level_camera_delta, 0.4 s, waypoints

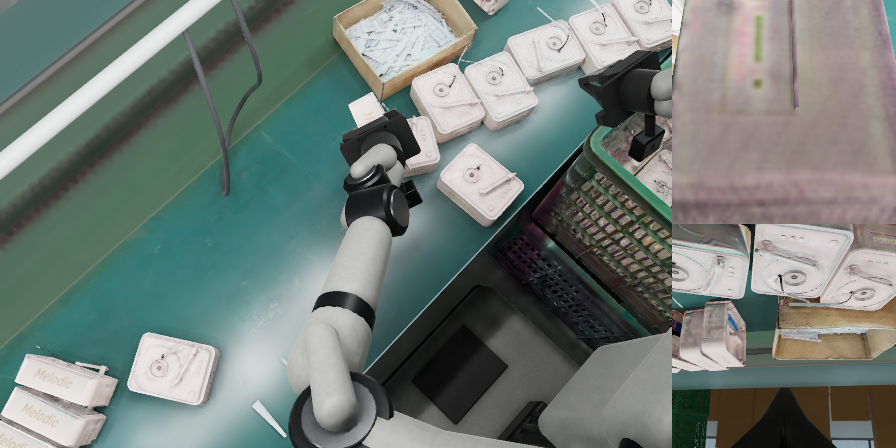R 368 785 455, -39 74 55, -82 0 -58, 0. L 49 826 406, -7 67 74, -89 29 -35, 42. Camera 992, -1 96 29, 100 1 0

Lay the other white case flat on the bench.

R500500500500500500500 L557509394520475462458
